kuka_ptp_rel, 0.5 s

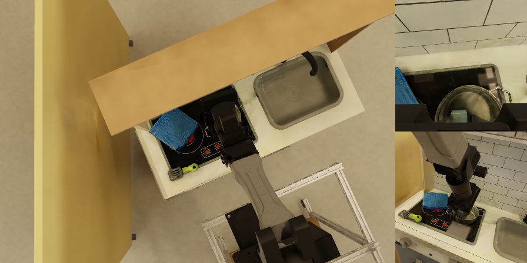R joints -3 105 58 -8 2 2, 403 -28 16, 57 -7 -82, -10 -99 1, 34. Camera 346 70 1032, 5 -2 -100, -40 -92 0

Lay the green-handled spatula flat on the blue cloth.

PTP_REL {A1 -2.04, A2 -8.37, A3 2.24, A4 -11.30, A5 -9.25, A6 -11.32}
GRIP(33.7)
